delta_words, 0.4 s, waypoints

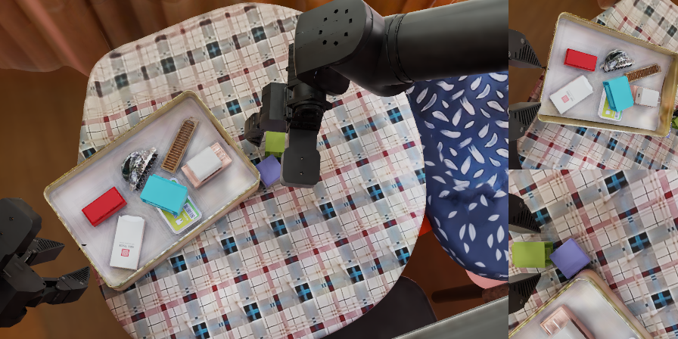R 37 941 297, -9 100 1, -99 -9 5, 51. L -260 834 81, 22 94 26, 76 0 -65, 44. Camera 970, 0 97 25, 100 0 0

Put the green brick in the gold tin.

R down 8 near 2 tipaway 0 open 1 L right 0 tipaway 0 open 1
